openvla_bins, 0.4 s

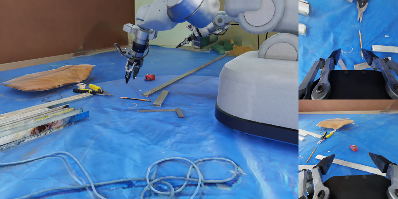R 174 -325 1462, -81 45 37, 26 -30 92, 101. L -88 -93 1110, -28 82 50, 44 -36 82, 65. Camera 397, 0 -95 -32

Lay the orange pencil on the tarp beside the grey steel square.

128 128 128 128 128 128 255 144 156 186 104 119 83 107
